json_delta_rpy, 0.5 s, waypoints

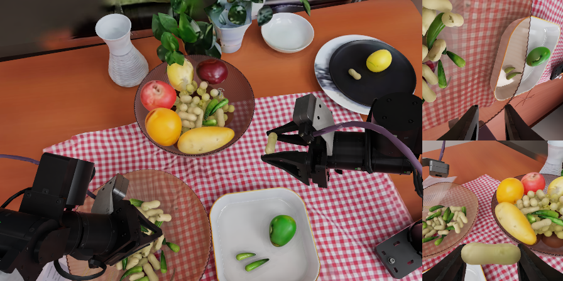R 258 -159 226, 61 70 -37, 73 -68 -9, 41. L 235 80 141, -20 -58 -79, -1 -80 60, 21. Camera 117 25 698, 38 -19 -91, -45 -89 0

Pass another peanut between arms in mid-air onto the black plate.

{"right": {"position": {"x": 53.5, "y": -184.5, "z": -56.0}, "rotation": {"roll": -16.7, "pitch": 13.7, "yaw": -17.9}, "grip": 0.39}, "left": {"position": {"x": -3.0, "y": -27.0, "z": -39.4}, "rotation": {"roll": 24.6, "pitch": -0.5, "yaw": 28.8}, "grip": 0.22}}
